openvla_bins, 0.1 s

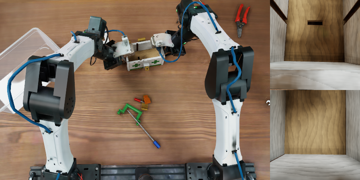R 121 -153 853, -43 35 83, -19 -94 30, 16. L -50 -121 845, 55 14 82, 20 93 -30, 0. Camera 786, 0 -31 -95

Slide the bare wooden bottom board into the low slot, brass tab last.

128 131 127 130 129 128 31 128 130 127 128 127 129 0
